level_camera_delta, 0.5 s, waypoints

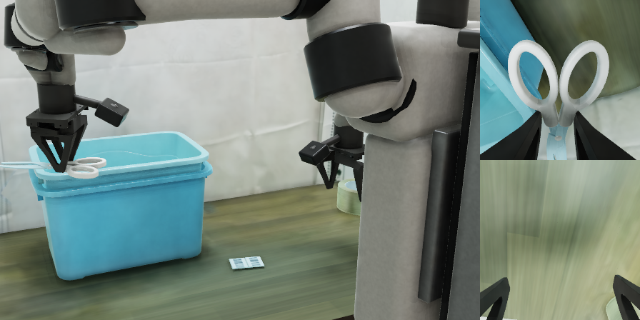R 210 399 1102, 1 100 -1, -58 1 82, 89. L -289 288 924, -3 100 8, -10 8 -99, 29. Camera 539, 0 29 96, 100 0 0

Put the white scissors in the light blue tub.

R498498501 L554492662507449498471
